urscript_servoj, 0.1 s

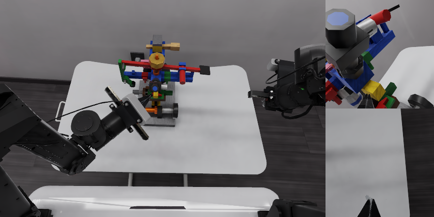R joints -1 76 57 -47 -2 5, 305 -307 189, 37 4 -93, -10 -99 -8, 0. L joints -39 105 20 87 6 32, 310 25 203, 70 -72 0, -62 -61 -49, 0. Camera 0 -1 700, 48 -2 -88, 1 -100 3
servoj([-0.0198, 1.3239, 0.9892, -0.8238, -0.0397, 0.0932]) # right
rq_move(255) # right
servoj([-0.6788, 1.8298, 0.3482, 1.5140, 0.1084, 0.5511]) # left
rq_move(255) # left

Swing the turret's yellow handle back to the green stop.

servoj([-0.7752, 1.8523, 0.3818, 1.5091, -0.0663, 0.5526]) # left
